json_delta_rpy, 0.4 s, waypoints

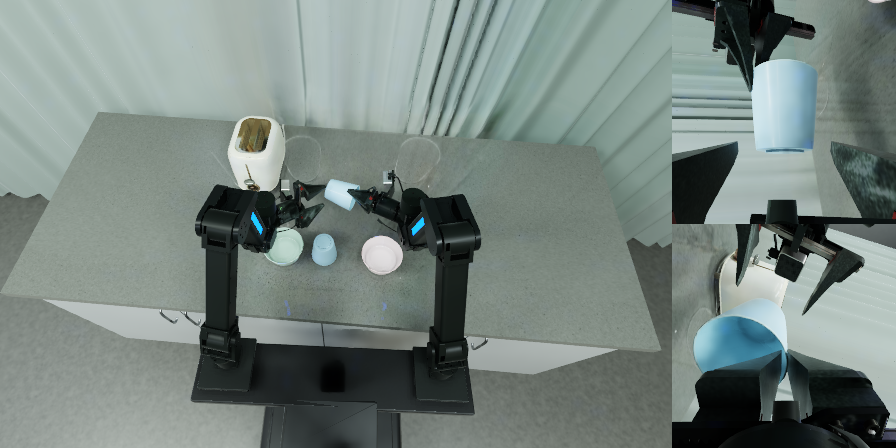R 439 -29 191, 46 88 -6, -21 18 96, 4. L 437 57 164, 56 -82 -13, -13 7 -99, 81. Camera -155 -8 1072, 49 2 -87, 5 -100 0

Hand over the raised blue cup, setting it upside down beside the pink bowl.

{"right": {"position": {"x": -0.1, "y": 0.0, "z": -0.2}, "grip": 0.00}, "left": {"position": {"x": 25.4, "y": -35.6, "z": -7.0}, "rotation": {"roll": 0.1, "pitch": 0.2, "yaw": -0.2}, "grip": 1.00}}
